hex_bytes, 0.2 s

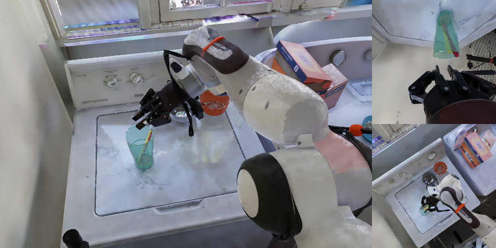R -143 612 586, -80 49 -34, 41 3 -91, 33. Camera 804, 0 73 68, 100 0 0

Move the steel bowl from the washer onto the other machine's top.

85579B6B886196282E7AB
